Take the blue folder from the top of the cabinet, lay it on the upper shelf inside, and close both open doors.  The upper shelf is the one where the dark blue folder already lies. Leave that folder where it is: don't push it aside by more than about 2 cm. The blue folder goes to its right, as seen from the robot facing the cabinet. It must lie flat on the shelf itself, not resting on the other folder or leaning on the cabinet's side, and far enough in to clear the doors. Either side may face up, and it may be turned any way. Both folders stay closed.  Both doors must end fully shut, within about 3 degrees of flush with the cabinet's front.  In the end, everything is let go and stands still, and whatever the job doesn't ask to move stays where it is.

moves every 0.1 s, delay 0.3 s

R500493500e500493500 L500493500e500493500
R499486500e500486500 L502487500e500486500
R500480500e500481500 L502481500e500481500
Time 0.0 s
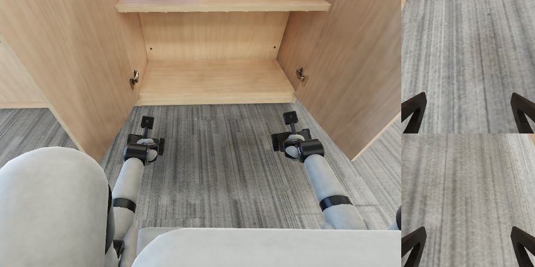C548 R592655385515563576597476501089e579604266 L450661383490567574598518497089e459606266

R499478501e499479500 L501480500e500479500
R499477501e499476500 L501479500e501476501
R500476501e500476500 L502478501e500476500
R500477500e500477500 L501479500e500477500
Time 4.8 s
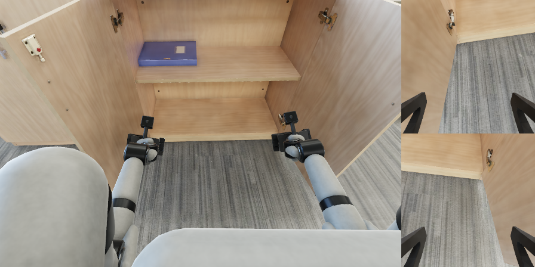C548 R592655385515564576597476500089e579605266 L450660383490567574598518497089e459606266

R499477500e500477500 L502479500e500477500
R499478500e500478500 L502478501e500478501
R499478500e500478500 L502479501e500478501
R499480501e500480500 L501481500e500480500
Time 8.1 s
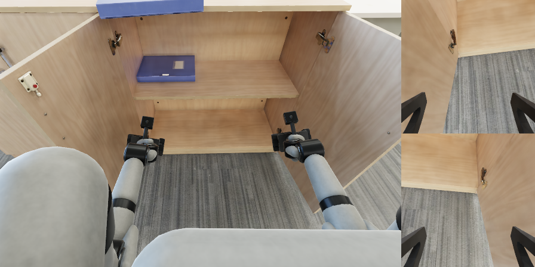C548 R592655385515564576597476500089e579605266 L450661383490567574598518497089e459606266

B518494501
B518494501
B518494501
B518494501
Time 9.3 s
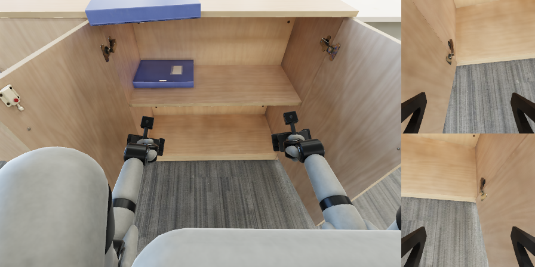C548 R592655385515564576597476500089e579605266 L450661383490567574598518497089e459606266

B519494502
B519494501
B518494501
B518494501
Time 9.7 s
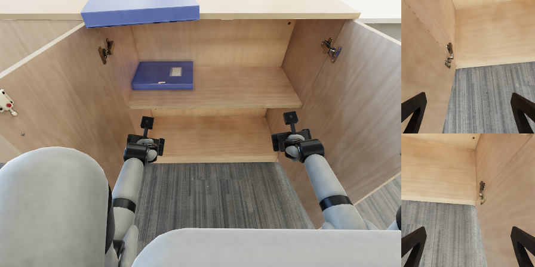C548 R592655385515564576597476500089e579605266 L450661383490567574598518497089e459606266

B518494501
B518494502
B518494501
B519494501
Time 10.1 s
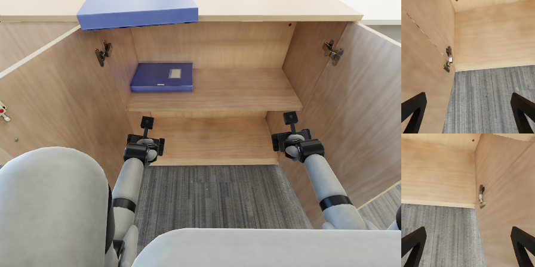C548 R592655385515564576597476500089e579605266 L450661383490567574598518497089e459606266

B519494501
B519494502
B518494502
B518495502
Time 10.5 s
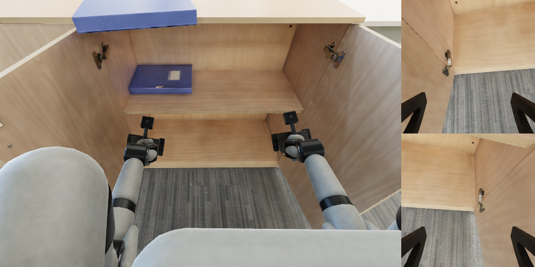C548 R591655385515564576597476500089e579605266 L450661383490567574598518497089e459606266

B518495501
B518494501
B519494501
B519494501
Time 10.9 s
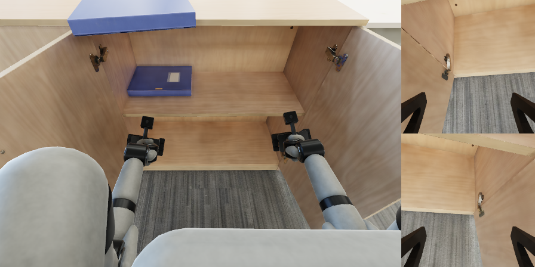C548 R591655385515564576597476500089e579605266 L450661383490567574598518497089e459606266

B514495501
B509497501
hold
hold
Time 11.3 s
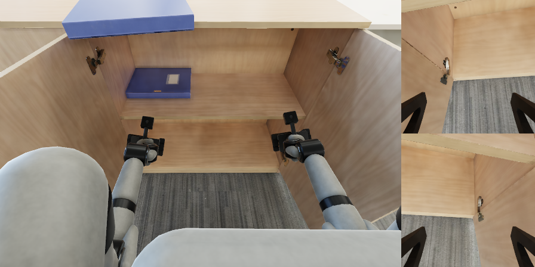C548 R591655385515564576597476500089e579605266 L450661383490567574598518497089e459606266

hold
hold
R494492499501498498500
R487485499503496496500
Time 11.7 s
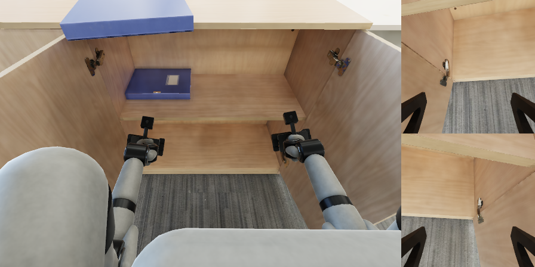C548 R591655385515564576597476500089e579605266 L450661383490567574598518497089e459606266

R472470497506493491500
R464460493508491486500
R456454492510488485500e501504482
R458453491510488484500e502502485
R456454491509488485500
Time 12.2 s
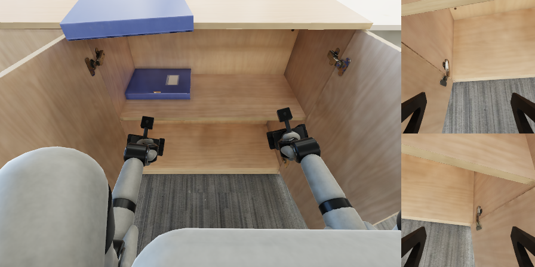C548 R586649385515559579595470505089e580605264 L450661383490567574598518497089e459606266

R453453491509488484500
R458450493511489483500
R459445496512488483500e507492507
R458445496511488484500e505491511
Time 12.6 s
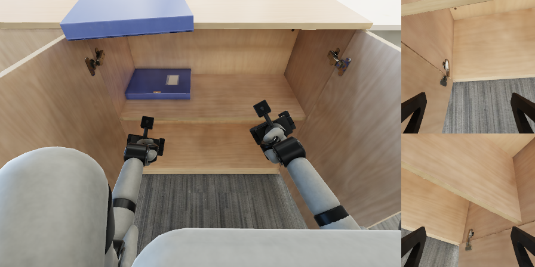C548 R566631382511545589585449516089e581606259 L450661383490567574598518497089e459606266

R455448494510488485500
R453447495510487485500
R456445496511488484500
R456444497512488484500
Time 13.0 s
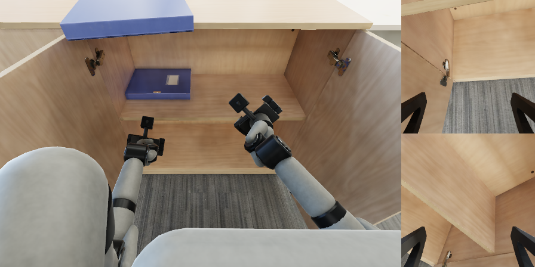C548 R545610379503529596564426520089e585602263 L450661383490567574598518497089e459606266

R455445496512487484500
R457445496511488483500
R457446496511488483500
R455447497511488483500
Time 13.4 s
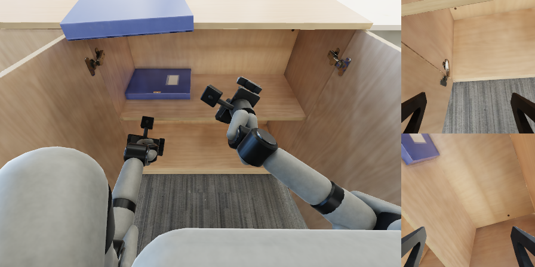C548 R525590376489515598543412519089e588593274 L450661383490567574598518497089e459606266

R454447497511488484500
R452446498511489486500
R452448499510490487500
R452459505507494491500
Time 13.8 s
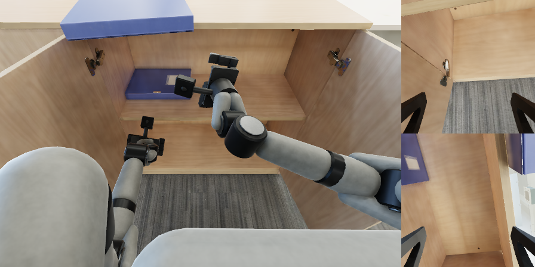C548 R507571374474506596518402511089e589578288 L450661383490567574598518497089e459606266

R453467510504497495500
R456479517502499498500
R462486522501501500500
R469491529500503500500
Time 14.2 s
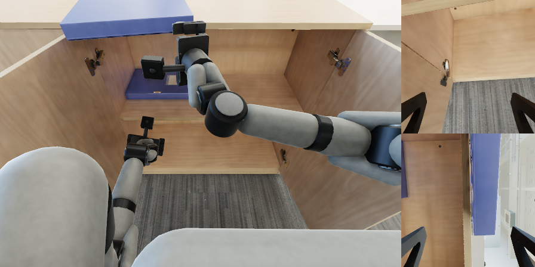C548 R488554375464501593502400502089e581564300 L450661383490567574598518497089e459606266

R472493530
R476494526500502501500
R480496523
R485496515
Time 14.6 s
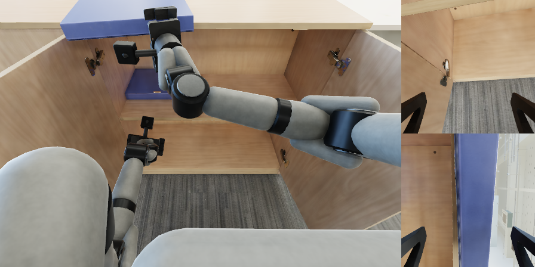C548 R475551385466501594500400500089e565561305 L450661383490567574598518497089e459606266

R491496509
R496499504
R499500503
R500499502
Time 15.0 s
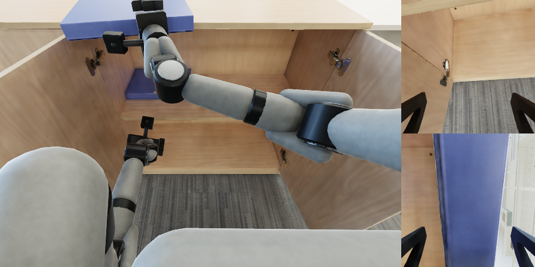C548 R468549393468500595500400500089e556560307 L450661383490567574598518497089e459606266

R501499502
R501499502
R501499502
hold
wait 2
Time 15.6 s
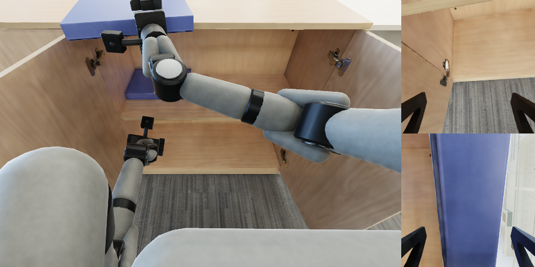C548 R468549394468500595500400500089e555560307 L450661383490567574598518497089e459606266

hold
R501499498499501500460
R502499496499501499460
R501498496500500499460
R499498496500499500468
R500498498500500500484
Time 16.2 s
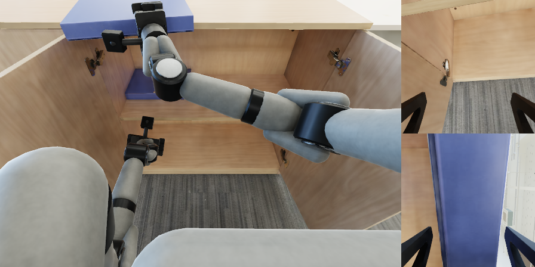C548 R468549394469500595501400501065e554560307 L450661383490567574598518497089e459606266

R500498498500500500486
R499497498500500500486
R499497498500500500486
R500493498
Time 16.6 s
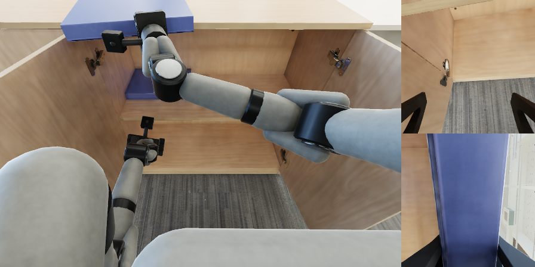C548 R468550394469501595501400501038e555560307 L450661383490567574598518497089e459606266

R500489498
R499483499
R500480500
R500483500
R502486501
R502492501
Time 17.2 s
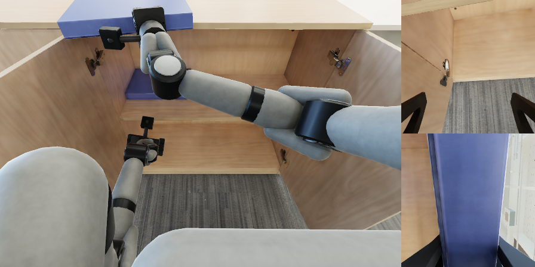C548 R468548393468502595500400502037e555559307 L450661383490567574598518497089e459606266

R502494501
R502494501
R501494501
R502494501
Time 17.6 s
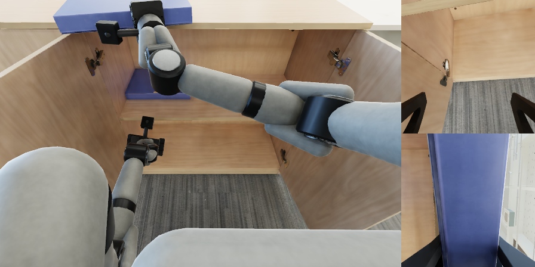C548 R467545393468502595500400502037e555557307 L450661383490567574598518497089e459606266

R501495501
R500497500
R500498500
hold
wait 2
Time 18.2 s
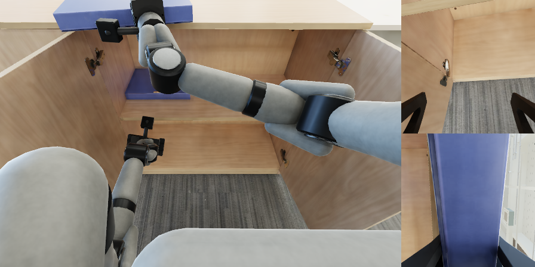C548 R468544393468501595500400502037e555557307 L450661383490567574598518497089e459606266

hold
R507498494501500500490
R513497488502500500490
R527498475505501500490
R538501466506501501490
R546503461506502502490
R549506462506503502490
R548510461506502501490
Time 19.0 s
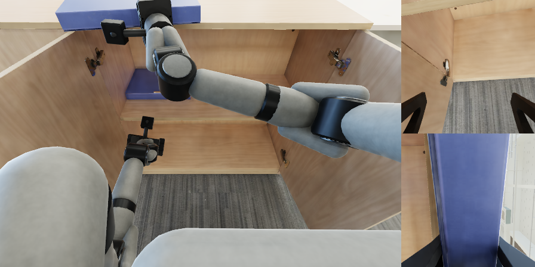C548 R474542385469497595502400498037e563558306 L450661383490567574598518497089e459606266

R546511460506502502490
R547514461506503502490
R546518461506502502490
R545526464505503502490
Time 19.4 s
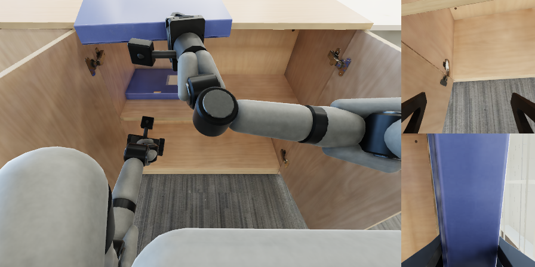C548 R489542371470489595505401490037e579560302 L450661383490567574598518497089e459606266

R544532468504505502490
R540544479499506501490
R537549488495507502490
R533554502491507501490
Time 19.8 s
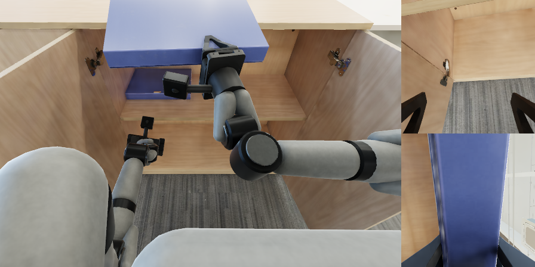C548 R509549353475478594508402479037e595565289 L450661383490567574598518497089e459606266

R529554511490506501490e510532463
R528554519490505500490e507530465
R528559522490504499490
R527561525490502498490
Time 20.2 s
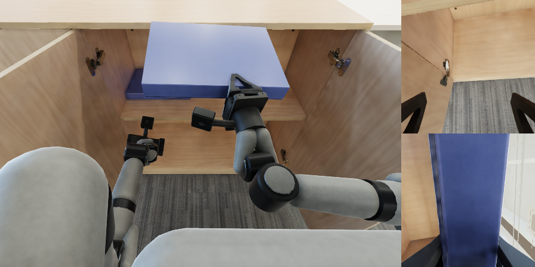C548 R523567351484484597509401485037e602574277 L450661383490567574598518497089e459606266

R528554526493502497490
R527552524494500497490
R527553523494500497490e497516483
R528555521495499496490e494519482
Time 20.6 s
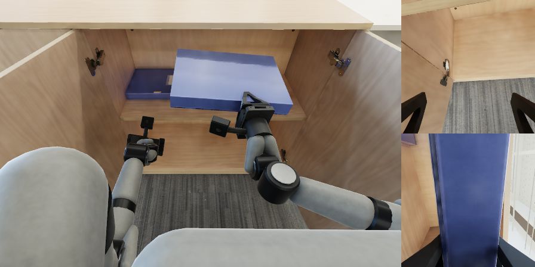C548 R533585359489495599508400495037e604583267 L450661383490567574598518497089e459606266

R527559518495499496490
R524558516498498498490
R525552517502498498490
R520543524503498499490e473524500
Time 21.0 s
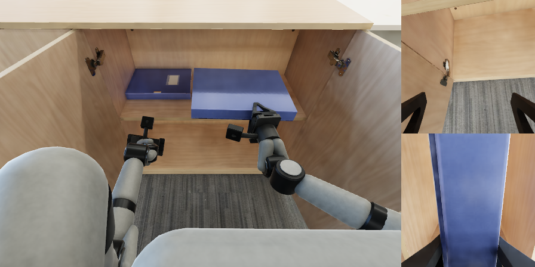C548 R547607371489502599502400502037e603588262 L450661383490567574598518497089e459606266

R513537528e466525506
R505531533
R498527537
R501519544e438518527
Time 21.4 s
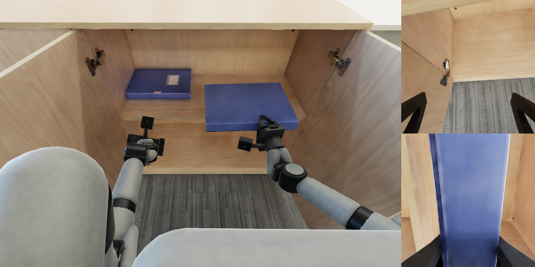C548 R557624379487501599498400501037e599594262 L450661383490567574598518497089e459606266

R502515545e434521531
R490521534500499504490
R483528527499497503490
R488526519500498503490 L500508498
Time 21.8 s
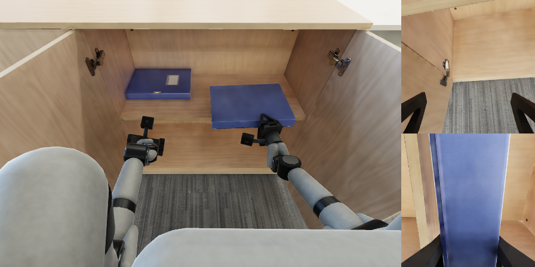C548 R564636394488501599496400501037e581601271 L450661383490567574598518497089e459606266

R493521514 L499506498
R492520509502498501490
R493521507 L500496501
R496519504 L500496500
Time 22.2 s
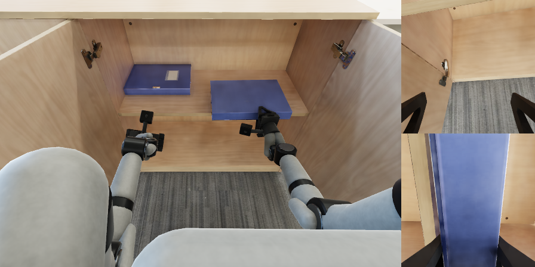C548 R564637405488503599499400503037e565600282 L450654383490567574598518497089e457606266

R496515502 L500495500
R495507501 L500493500
R494502501 L501492500
R494500500 L500493500
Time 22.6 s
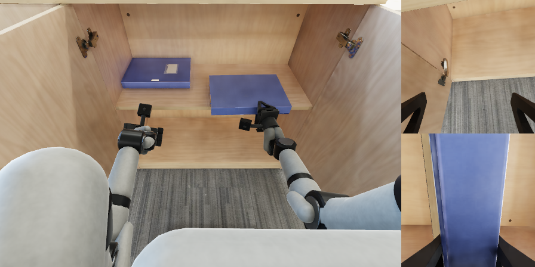C548 R563633409487501599499400501037e564597285 L450646383490567574598518497089e456605265

R495501500 L500496500
R496503499
R495502499
R496502499
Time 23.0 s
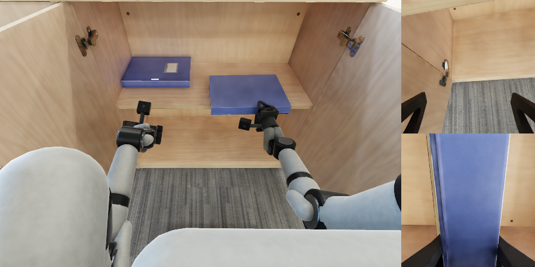C548 R563632409487501599499400501037e564597285 L450643383490567574598518497089e456605265

R497503499
R498503499
R499503500
R499503500
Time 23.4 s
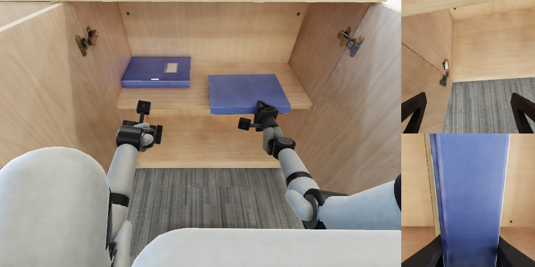C548 R563632409487501599499400501037e563597285 L450643383490567574598518497089e456605265

R499503500
hold
hold
hold
hold
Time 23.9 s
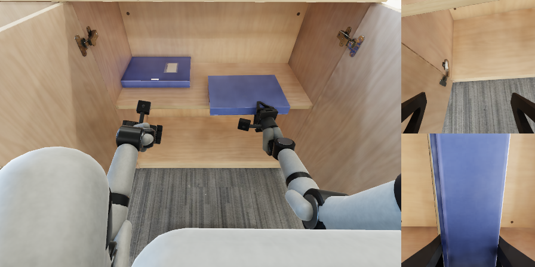C548 R562633409486501599499400501037e563597285 L450643383490567574598518497089e456605265

R500501500500500500540
R500501500500500500540
R500501500500500500540
R500502500500500500524
R501502500500500500511
R501502500
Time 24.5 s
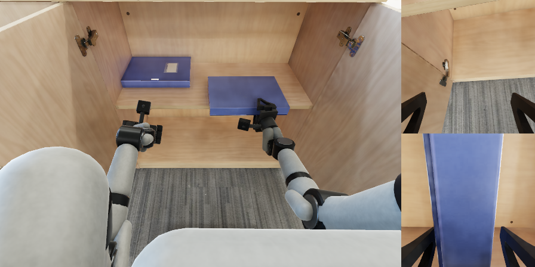C548 R562633409486501599500400501072e563597285 L450643383490567574598518497089e456605265

R500502500
R500502500
R500502500
R500505491
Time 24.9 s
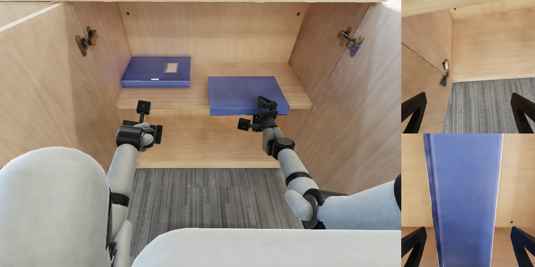C548 R562633409486501599500400501089e563598284 L450643383490567574598518497089e456605265

R500507481
R500513465
R502520453
R499512456494503500500
R494500464492505500500
R485477484490509500500
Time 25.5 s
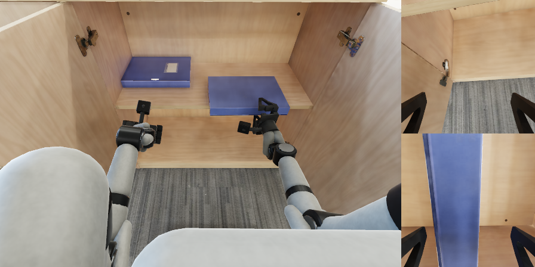C548 R561631401486498599500400498089e561604275 L450643383490567574598518497089e456605265

R481463500488512500500
R483467516492509501500e482499505
R493481524496506501500e493494521
R503499531496504499500
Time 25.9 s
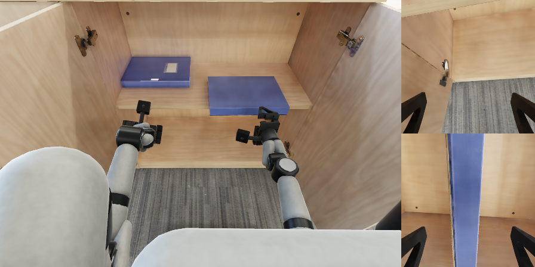C548 R558629390495512599499401512089e557612258 L450643383490567574598518497089e456605265

R500502535
R502500538
R503494539
R501495539
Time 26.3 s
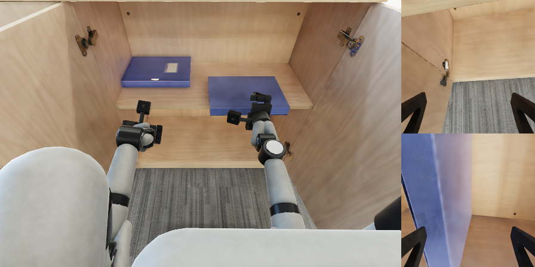C548 R554622400501519598500402519089e552609265 L450643383490567574598518497089e456605265

R500495539
R501495531
R501493525
R501495513
